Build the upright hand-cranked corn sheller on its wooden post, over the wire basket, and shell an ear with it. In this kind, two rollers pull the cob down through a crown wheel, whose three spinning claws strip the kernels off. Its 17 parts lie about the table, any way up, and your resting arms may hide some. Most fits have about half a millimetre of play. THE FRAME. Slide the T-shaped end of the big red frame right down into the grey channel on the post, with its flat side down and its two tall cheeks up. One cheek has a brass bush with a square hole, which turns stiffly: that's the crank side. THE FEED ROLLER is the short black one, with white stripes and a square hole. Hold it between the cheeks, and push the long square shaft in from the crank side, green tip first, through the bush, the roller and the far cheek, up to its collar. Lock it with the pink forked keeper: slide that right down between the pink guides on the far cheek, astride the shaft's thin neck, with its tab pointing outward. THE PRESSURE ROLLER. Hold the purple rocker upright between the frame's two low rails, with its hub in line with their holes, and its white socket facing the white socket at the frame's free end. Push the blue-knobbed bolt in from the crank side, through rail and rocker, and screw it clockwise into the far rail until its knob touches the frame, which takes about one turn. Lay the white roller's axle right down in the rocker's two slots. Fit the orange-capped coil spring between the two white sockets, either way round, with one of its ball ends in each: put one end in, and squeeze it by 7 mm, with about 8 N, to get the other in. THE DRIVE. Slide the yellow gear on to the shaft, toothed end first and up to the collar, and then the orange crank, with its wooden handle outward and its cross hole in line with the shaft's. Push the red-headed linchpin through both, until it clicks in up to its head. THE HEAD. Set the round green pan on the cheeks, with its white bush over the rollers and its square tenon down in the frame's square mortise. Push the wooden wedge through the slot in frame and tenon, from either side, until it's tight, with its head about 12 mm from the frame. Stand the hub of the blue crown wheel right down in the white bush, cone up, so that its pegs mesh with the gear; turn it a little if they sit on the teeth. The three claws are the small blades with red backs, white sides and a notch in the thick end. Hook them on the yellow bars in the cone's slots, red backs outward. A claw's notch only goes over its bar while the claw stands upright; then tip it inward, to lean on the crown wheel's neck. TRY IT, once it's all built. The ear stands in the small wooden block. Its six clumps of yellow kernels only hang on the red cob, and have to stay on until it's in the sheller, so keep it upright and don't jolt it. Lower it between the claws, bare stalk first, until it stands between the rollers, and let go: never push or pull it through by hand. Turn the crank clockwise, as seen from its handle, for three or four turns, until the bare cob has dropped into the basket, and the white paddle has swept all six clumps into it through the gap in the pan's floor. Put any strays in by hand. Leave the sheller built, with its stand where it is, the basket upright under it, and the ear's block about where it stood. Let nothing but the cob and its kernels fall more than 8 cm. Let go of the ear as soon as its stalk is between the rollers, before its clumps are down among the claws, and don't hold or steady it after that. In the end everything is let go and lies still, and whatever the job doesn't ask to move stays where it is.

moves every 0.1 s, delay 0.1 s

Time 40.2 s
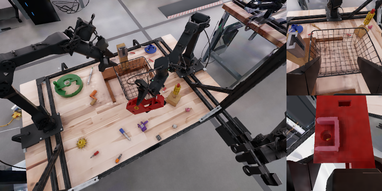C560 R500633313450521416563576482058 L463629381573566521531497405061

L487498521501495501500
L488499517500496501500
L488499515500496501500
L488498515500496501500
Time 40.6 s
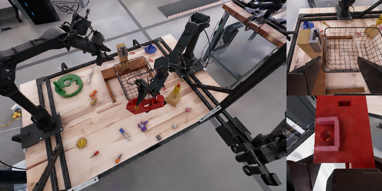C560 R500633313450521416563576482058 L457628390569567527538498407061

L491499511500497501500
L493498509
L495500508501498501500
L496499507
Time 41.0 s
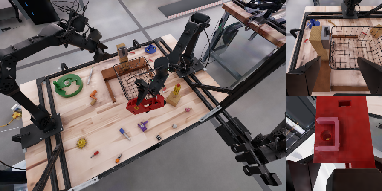C560 R500633313450521416563576482058 L454628394567568529541498409061

L497499505
L497499504500499500500
L497499505
L498500504
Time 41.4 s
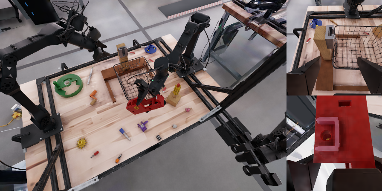C560 R500633313450521416563576482058 L452628396566568531543499410061

L497500504500499500500
L498499503
hold
hold
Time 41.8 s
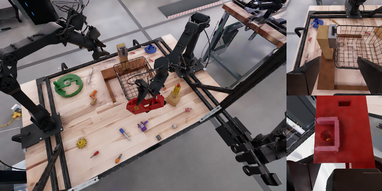C560 R500633313450521416563576482058 L451628397566568531544499410061

hold
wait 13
R498498504501502501490
R490492517502507506490
R481486537504515511490
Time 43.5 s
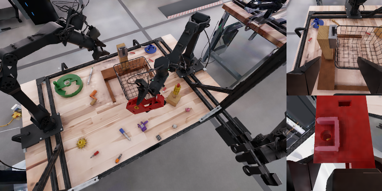C560 R499633314448521417561577481058 L451628397566568532544499410061

R474482556508522515490
R473476571511528518490
R476477584513532518490
R482479593515535517490
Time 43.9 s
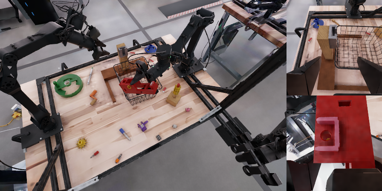C560 R489624337422515439535591477058 L451628397566568532544499410061

R490482597517536515490
R500485594517535511490
R508490586516532508490
R512494572513527505490
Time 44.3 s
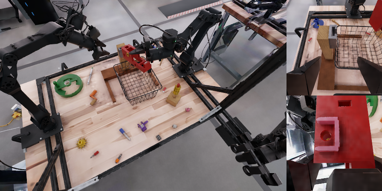C560 R486616374401505484507599489058 L451628397566568532544499410061

R511498555510522503490
R508498533506513501490
R504500513502505500490
R501500502
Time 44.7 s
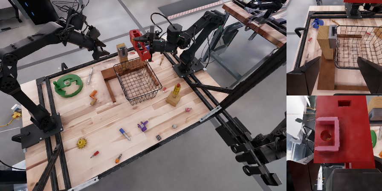C560 R489614393400501509501600501058 L451628397566568532544499410061

hold
hold
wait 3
R496503499
R486506496
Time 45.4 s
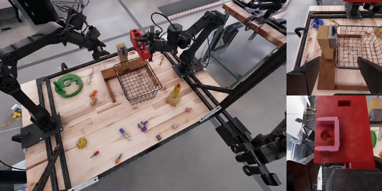C560 R489614394400501509501600501058 L451628397566568532544499410061

R474513491
R467519490
R466523492
R470522493
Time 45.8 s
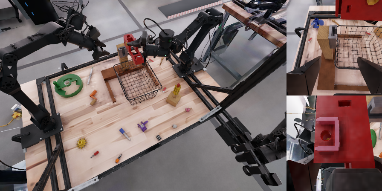C560 R479620391400501509501600501058 L451628397566568532544499410061

R481515496
R492506499
R498501500
hold
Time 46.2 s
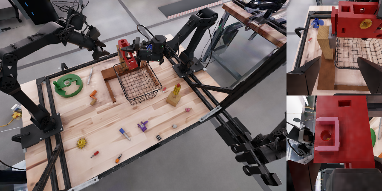C560 R472626389400501509501600501058 L451628397566568532544499410061

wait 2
R500502500
R500504501
R500506500
R500505500
R500506500500499501490
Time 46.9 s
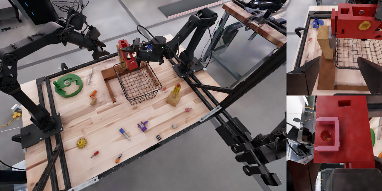C560 R472627389400501509501600501058 L451628397566568532544499410061

R500506501
R500503500
hold
hold
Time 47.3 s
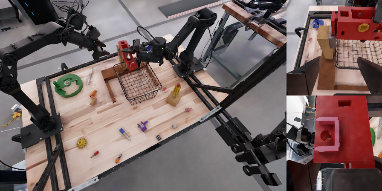C560 R472628389400500508500600500058 L451628397566568532544499410061

hold
R500503500
R500504501
R500505501
R501504500
R500505500
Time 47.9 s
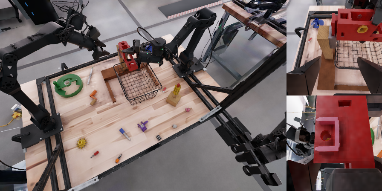C560 R472629389400500508500600501058 L451628397566568532544499410061

R500505501
R500505500
R500505500
R500505500
